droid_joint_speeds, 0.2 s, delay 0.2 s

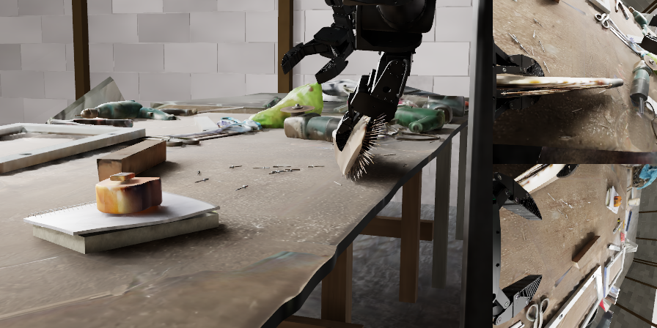R joints 42 -73 21 -79 -28 -46 13, 225 -377 175, 55 61 -57, 81 -57 17, 101. L joints -6 18 -93 -97 -4 45 21, 86 -146 51, 38 -54 -75, -92 -15 -36, 19. Camera -23 1308 243, 21 -96 -16, -98 -21 0

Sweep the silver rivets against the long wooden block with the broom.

[0.00, 0.00, 0.00, 0.00, 0.00, 0.00, 0.00, 0.05, -0.07, 0.01, 0.04, 0.02, 0.03, -0.03, -0.07, 1.00]
